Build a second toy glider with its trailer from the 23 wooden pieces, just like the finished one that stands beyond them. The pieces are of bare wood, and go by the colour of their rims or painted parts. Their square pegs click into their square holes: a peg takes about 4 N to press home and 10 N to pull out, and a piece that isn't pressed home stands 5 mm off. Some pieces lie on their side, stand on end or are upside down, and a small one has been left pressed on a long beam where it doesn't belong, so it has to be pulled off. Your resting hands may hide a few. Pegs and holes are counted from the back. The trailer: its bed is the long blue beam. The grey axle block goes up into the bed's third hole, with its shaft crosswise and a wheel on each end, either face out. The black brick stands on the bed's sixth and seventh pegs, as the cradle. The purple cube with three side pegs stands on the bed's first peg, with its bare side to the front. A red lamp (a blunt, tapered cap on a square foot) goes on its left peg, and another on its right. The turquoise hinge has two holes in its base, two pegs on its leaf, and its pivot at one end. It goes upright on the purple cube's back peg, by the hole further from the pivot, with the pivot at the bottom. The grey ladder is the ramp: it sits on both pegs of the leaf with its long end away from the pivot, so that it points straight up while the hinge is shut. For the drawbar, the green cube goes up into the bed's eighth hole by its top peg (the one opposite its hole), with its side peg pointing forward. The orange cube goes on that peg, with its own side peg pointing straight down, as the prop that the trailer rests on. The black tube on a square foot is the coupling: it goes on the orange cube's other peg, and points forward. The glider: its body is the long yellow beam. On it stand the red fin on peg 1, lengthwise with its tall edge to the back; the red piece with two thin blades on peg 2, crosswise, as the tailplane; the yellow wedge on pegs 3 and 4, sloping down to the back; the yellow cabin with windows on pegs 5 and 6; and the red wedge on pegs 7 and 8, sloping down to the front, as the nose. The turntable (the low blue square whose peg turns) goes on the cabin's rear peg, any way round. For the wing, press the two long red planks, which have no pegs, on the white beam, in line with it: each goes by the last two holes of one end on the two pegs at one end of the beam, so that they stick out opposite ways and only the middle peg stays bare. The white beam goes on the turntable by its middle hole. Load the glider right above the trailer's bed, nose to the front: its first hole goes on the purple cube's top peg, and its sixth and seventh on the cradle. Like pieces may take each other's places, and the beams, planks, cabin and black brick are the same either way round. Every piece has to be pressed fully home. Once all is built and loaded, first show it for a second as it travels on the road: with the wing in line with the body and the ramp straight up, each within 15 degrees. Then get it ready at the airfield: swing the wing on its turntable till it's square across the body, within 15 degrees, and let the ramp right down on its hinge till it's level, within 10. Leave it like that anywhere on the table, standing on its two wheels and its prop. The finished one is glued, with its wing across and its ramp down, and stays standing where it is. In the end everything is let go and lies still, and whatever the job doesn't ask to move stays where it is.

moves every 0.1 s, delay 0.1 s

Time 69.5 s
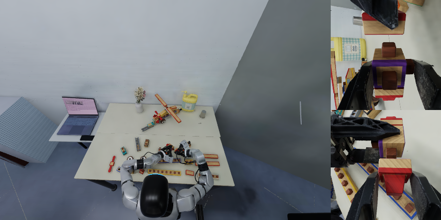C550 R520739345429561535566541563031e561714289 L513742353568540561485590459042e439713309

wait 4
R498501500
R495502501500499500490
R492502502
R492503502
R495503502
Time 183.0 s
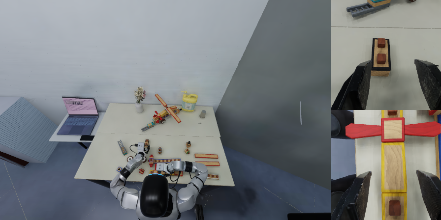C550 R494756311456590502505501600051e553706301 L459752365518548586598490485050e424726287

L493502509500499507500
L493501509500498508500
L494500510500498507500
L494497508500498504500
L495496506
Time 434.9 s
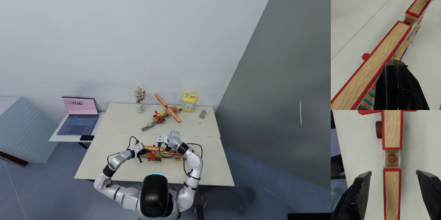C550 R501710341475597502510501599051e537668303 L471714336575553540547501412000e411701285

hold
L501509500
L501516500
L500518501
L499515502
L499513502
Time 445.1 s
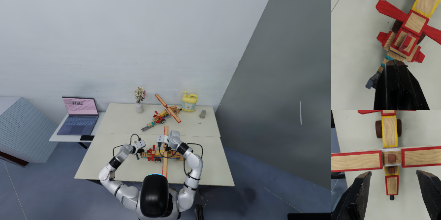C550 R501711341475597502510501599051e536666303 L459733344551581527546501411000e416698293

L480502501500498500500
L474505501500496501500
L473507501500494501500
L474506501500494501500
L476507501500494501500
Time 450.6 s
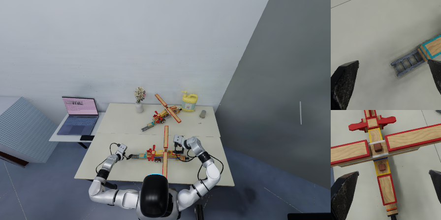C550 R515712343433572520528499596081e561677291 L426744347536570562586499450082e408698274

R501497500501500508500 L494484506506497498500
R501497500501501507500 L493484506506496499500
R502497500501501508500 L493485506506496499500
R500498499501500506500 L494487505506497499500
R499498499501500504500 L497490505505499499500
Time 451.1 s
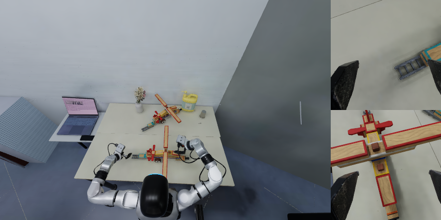C550 R517712343428566522530500596081e563679289 L424741347536566566589499453082e408696273

R498497499 L497491504503499500500
R498498499 L497493504
R497498499 L498494503
R498498499 L497495503
R498499499 L497496502
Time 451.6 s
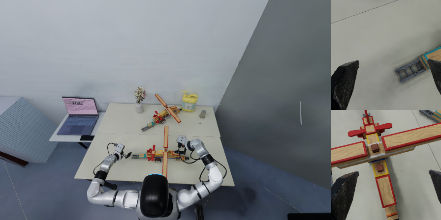C550 R517711343427565523530500595081e563679288 L425739348536564568589499454082e408696273

L498497501
L499498501
hold
hold
hold
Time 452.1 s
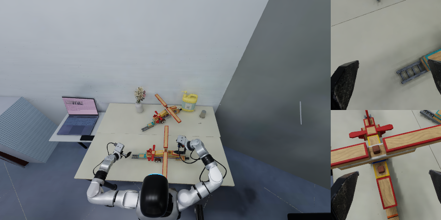C550 R516711343427564523530500596081e563679288 L424738349535564568589500454082e408695273

hold
hold
hold
hold
hold
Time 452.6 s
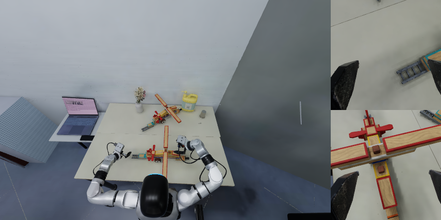C550 R516711343427564523530500595081e563679288 L424738349535564568589500454082e408695273

hold
hold
hold
hold
hold
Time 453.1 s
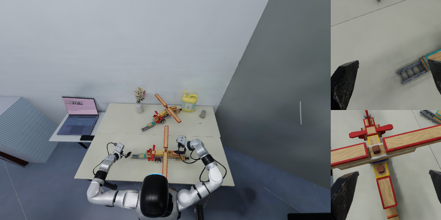C550 R516711343427564523530500595081e563679288 L424738349535564568589500454082e408695273

done
